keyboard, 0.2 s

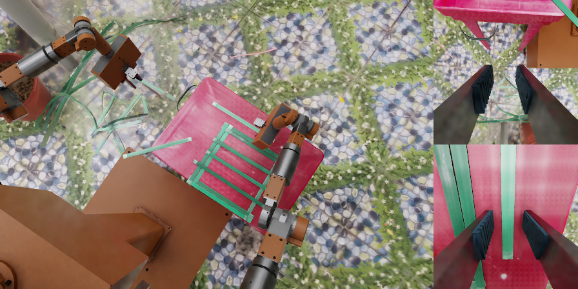R 192 1150 296, -15 98 9, 54 0 84, 35. L -281 1049 457, 29 94 -18, -53 1 -85, 27. Camera 1164, 2 98 21, 100 -2 0

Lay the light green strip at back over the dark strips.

R> r1 w1 x35
